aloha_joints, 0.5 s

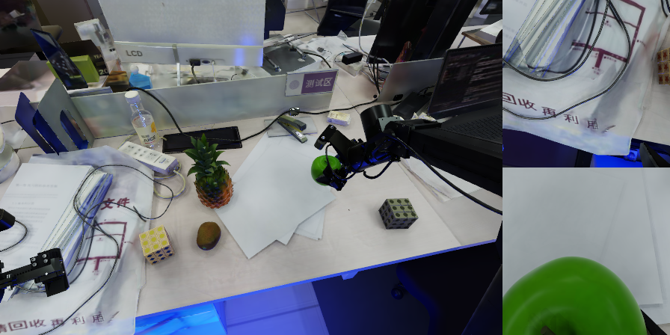R joints -4 110 83 -35 -25 -39, 465 -255 80, 42 39 -82, 67 -74 -1, 76. L joints 11 64 66 -64 0 0, 256 345 185, 41 8 -91, 18 -98 0, 87. Camera 75 25 603, 64 -12 -76, -19 -98 0
[0.185, 1.123, 1.150, -1.120, -0.003, -0.005, 0.99, -0.063, 1.914, 1.449, -0.612, -0.437, -0.679, 0.86]

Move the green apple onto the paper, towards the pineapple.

[0.185, 1.123, 1.150, -1.120, -0.003, -0.005, 1.00, -0.059, 1.903, 1.462, -0.638, -0.436, -0.677, 0.73]
